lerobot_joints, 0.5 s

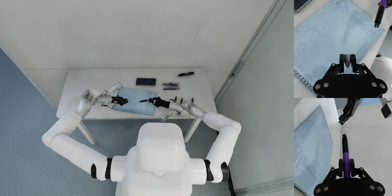R joints 70 32 -107 -68 -19 -30 -30, 515 25 107, 31 95 -7, 14 2 99, 14. L joints -76 63 92 -83 -68 23 -41, 513 205 98, 34 -69 -64, -81 -55 17, 14. Camera -152 49 1179, 54 0 -84, 2 -100 1
{"right_j1.pos": 70.4, "right_j2.pos": 32.1, "right_j3.pos": -106.5, "right_j4.pos": -68.0, "right_j5.pos": -19.1, "right_j6.pos": -30.4, "right_j7.pos": -30.0, "right_grip.pos": 20, "left_j1.pos": -76.4, "left_j2.pos": 63.4, "left_j3.pos": 92.5, "left_j4.pos": -83.4, "left_j5.pos": -67.7, "left_j6.pos": 22.8, "left_j7.pos": -41.0, "left_grip.pos": 20}

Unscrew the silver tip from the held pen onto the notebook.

{"right_j1.pos": 70.4, "right_j2.pos": 32.1, "right_j3.pos": -106.5, "right_j4.pos": -68.0, "right_j5.pos": -19.1, "right_j6.pos": -30.4, "right_j7.pos": -30.0, "right_grip.pos": 0, "left_j1.pos": -66.6, "left_j2.pos": 66.9, "left_j3.pos": 90.6, "left_j4.pos": -95.2, "left_j5.pos": -82.0, "left_j6.pos": 19.5, "left_j7.pos": 3.2, "left_grip.pos": 0}
